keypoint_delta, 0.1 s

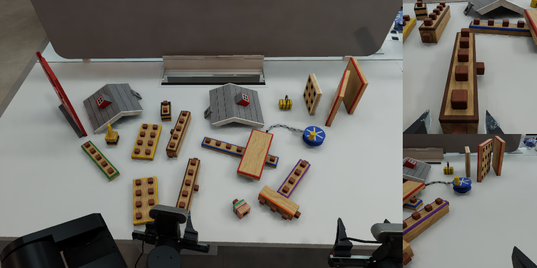R 302 575 238, 3 17 99, 100 2 -3, 88. L -77 668 308, 19 26 95, 98 0 -20, 45. Camera 701, -3 77 64, 100 3 0

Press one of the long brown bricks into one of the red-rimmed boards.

L503503510497500501506499500
